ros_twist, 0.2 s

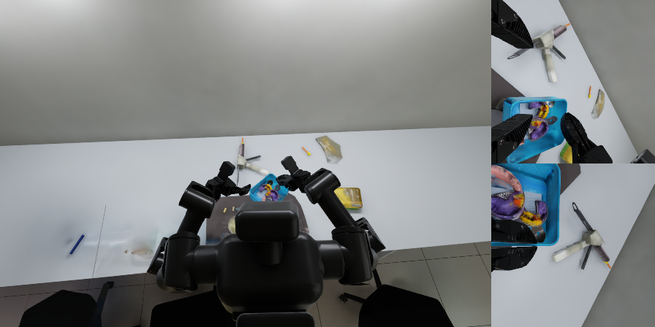R 477 -117 155, 49 40 -78, 65 -76 1, 4. L 453 68 224, 55 -55 -63, -71 -70 0, 101. Camera -150 45 1363, 52 0 -86, -4 -100 -2

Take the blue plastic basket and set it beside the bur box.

right_twist: {linear: {x: -0.050, y: -0.132, z: -0.001}, angular: {x: 0.01, y: 0.02, z: -0.25}}
right_gripper: {position: 0.000}
left_twist: {linear: {x: -0.002, y: -0.001, z: -0.001}, angular: {x: 0.01, y: 0.01, z: 0.01}}
left_gripper: {position: 0.105}
